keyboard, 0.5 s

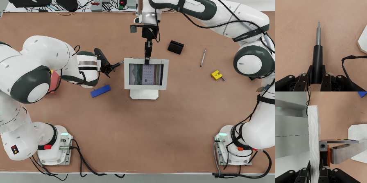R 46 722 436, -8 65 -75, 2 75 66, 18. L -179 988 552, 55 76 35, 54 0 -84, 23. Camera 1036, 0 93 36, 100 0 0

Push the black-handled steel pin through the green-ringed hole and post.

R> x18 L> a11 r54 s28 e8 l1 x22
